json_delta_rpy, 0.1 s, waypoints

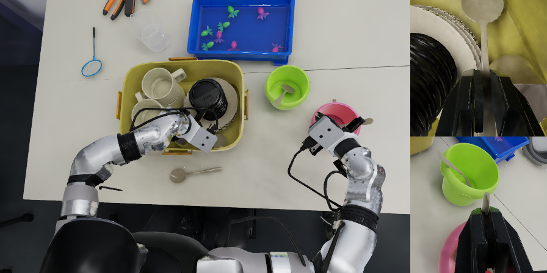R 309 -338 164, 76 36 -55, 62 -66 42, 4. L 299 -29 86, 7 -16 -99, -80 58 -15, 9. Camera 149 -200 874, 16 18 -97, 1 -98 -18

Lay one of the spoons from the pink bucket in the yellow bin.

{"right": {"position": {"x": -0.7, "y": -0.7, "z": 0.1}, "rotation": {"roll": -0.1, "pitch": 0.2, "yaw": 0.3}, "grip": 0.00}, "left": {"position": {"x": 5.4, "y": 0.8, "z": 2.8}, "rotation": {"roll": -0.1, "pitch": -1.0, "yaw": 0.2}, "grip": 0.31}}
